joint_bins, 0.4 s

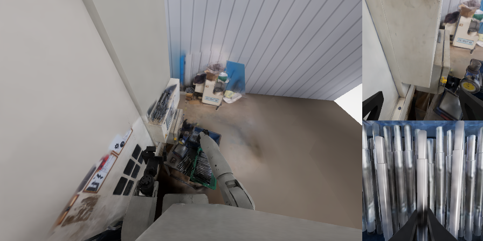R joints -13 1 11 61 -50 -46 -47, 590 -146 83, 23 -9 -97, -38 -93 -1, 11. L joints -39 3 -3 -131 2 22 -4, 398 204 396, 94 0 -34, 0 -100 1, 89. Torso joints -118. Base. Camera 158 60 995, 60 0 -80, 0 -100 1

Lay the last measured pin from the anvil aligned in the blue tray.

123 124 134 119 123 133 130 0 128 128 128 128 128 128 128 253 128 128 128 128
